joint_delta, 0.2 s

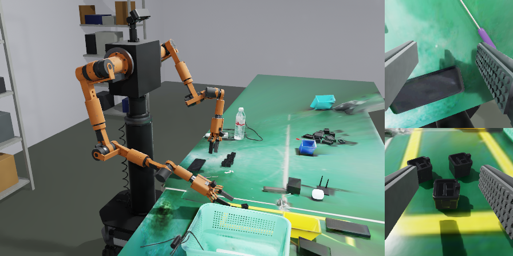R joints 106 -85 -86 -61 26 14 -24, 638 -344 52, 91 -1 -42, 0 -100 1, 55. L joints -121 -98 146 -83 -32 94 -50, 451 20 125, -5 -27 -96, -20 -94 27, 54. Camera 935 -1682 909, -32 88 -34, 94 34 0

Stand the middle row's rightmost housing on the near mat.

R500500500500500500500501 L501497503503501501499502
